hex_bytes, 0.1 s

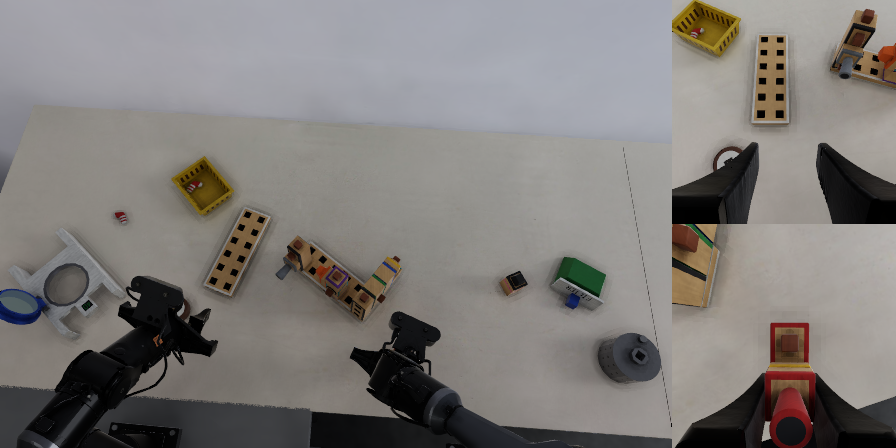R 112 893 92, 9 98 19, 90 0 -43, 31. L -243 805 179, 23 79 57, 92 1 -39, 44. Camera 966, 0 92 39, 100 0 0

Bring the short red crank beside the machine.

7B68088867EC818810FFF8008008008008008008F0
